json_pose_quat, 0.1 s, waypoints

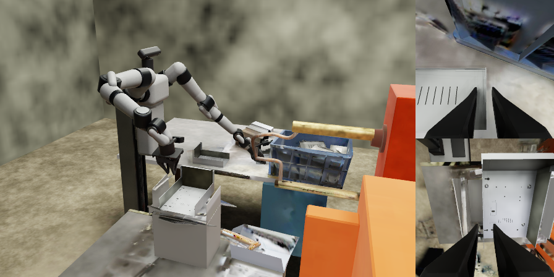R 357 -516 345, 2 21 -98, 100 -1 2, 23. L 525 436 20, 65 21 -73, 30 -95 -1, 24. Camera 928 -1647 938, -33 88 -34, 94 35 0
{"right": {"position": [0.357, -0.516, 0.345], "rotation": [0.066, -0.705, -0.701, -0.081], "gripper": 0.023}, "left": {"position": [0.525, 0.436, 0.020], "rotation": [0.060, -0.919, -0.142, -0.363], "gripper": 0.024}}

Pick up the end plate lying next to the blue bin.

{"right": {"position": [0.356, -0.516, 0.346], "rotation": [0.066, -0.705, -0.702, -0.077], "gripper": 0.024}, "left": {"position": [0.521, 0.435, 0.016], "rotation": [0.056, -0.922, -0.140, -0.356], "gripper": 0.000}}
